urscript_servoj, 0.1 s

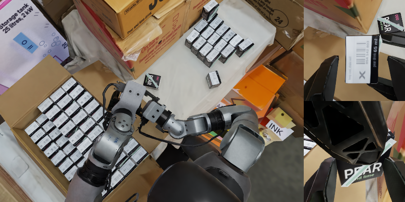R joints -14 -33 39 -33 18 13 -47, 301 -101 153, 100 4 1, 3 -99 14, 42. L joints -103 30 -62 -2 -88 65 16, 301 -91 187, 39 -56 -73, -92 -30 -26, 48. Camera 155 -19 854, 12 -15 -98, -78 -63 0
servoj([-0.2364, -0.5824, 0.6755, -0.5726, 0.3110, 0.2189, -0.8164]) # right
rq_move(124) # right
servoj([-1.7930, 0.5152, -1.0795, -0.0369, -1.5337, 1.1362, 0.2805]) # left
rq_move(104) # left

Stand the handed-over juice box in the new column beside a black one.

rq_move(142) # right
servoj([-1.7925, 0.5152, -1.0801, -0.0369, -1.5329, 1.1362, 0.2803]) # left
rq_move(112) # left
